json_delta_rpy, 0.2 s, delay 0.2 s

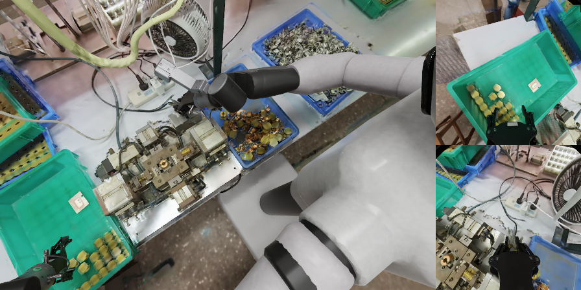R 469 195 104, 56 32 -76, 49 -87 -1, 20. L 246 684 77, 24 11 -96, 89 -41 18, 70. Camera 110 279 736, 26 -17 -95, -55 -83 0

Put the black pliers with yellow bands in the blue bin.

{"right": {"position": {"x": -1.5, "y": -40.2, "z": -5.3}, "rotation": {"roll": -0.2, "pitch": 0.3, "yaw": 10.5}, "grip": 0.03}}
